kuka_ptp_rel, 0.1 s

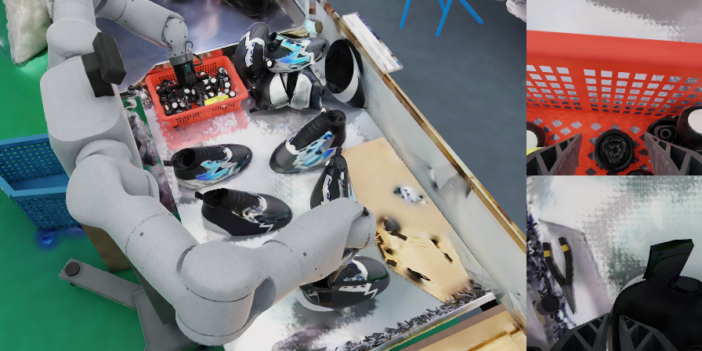R joints 39 -23 -63 -99 -4 -47 66, 317 -379 168, -19 -2 -98, 35 93 -8, 5. L joints 19 -8 25 -78 -32 -23 -51, 279 389 36, 5 -53 -85, -100 -9 0, 41. Camera 67 -703 1146, 23 54 -81, 92 -38 0

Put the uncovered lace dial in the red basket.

R: GRIP(0.0)
L: GRIP(42.0)
